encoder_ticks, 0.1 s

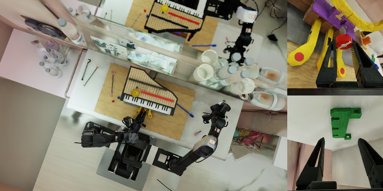R joints -10 132 -119 50 -15 -150, 493 -450 59, 38 -34 -86, 66 75 -1, 48. L joints -67 105 -41 -49 58 -57, 288 30 147, 97 -13 -19, 4 -70 71, 21. Camera 329 46 1296, 6 2 -100, 36 -93 0
1936,3550,690,2615,1877,338,48,1286,3245,1580,1487,2711,1397,21

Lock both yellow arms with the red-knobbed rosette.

1936,3550,690,2615,1877,338,49,1292,3259,1558,1492,2713,1390,10
